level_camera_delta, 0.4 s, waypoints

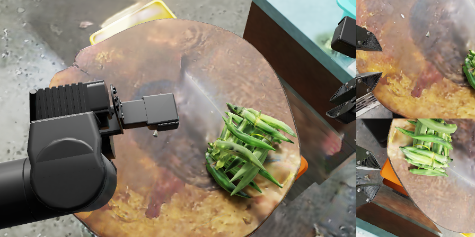R 296 683 324, -24 97 10, 38 0 93, 25. L -124 687 222, 0 100 4, 18 4 -98, 38. Camera 957, 0 92 40, 100 0 0

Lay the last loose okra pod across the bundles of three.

R500500500500500500501 L485498500496496500501
